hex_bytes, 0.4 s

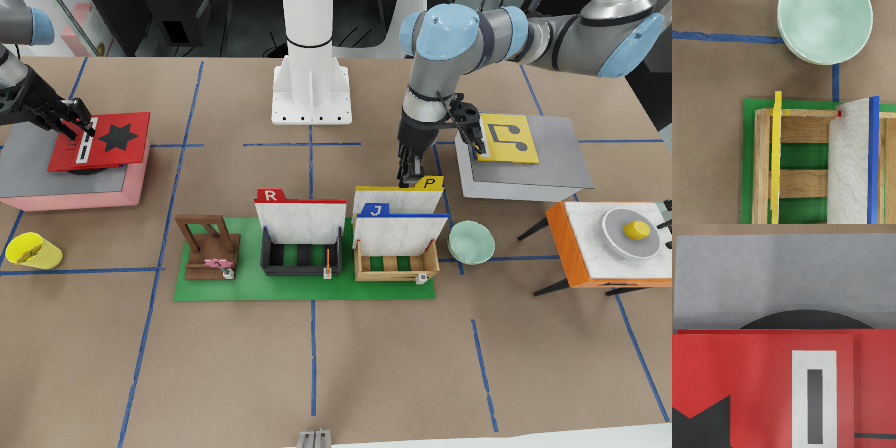R -627 651 547, 12 99 0, -99 12 -12, 48. L 172 575 380, 1 99 -17, 1 -17 -99, 23. Camera 801, 4 91 42, 100 -4 0

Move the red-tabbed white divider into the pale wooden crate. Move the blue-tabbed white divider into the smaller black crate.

99B40C5B3817878B0CB348029DF9087CC7EC7FBBEF
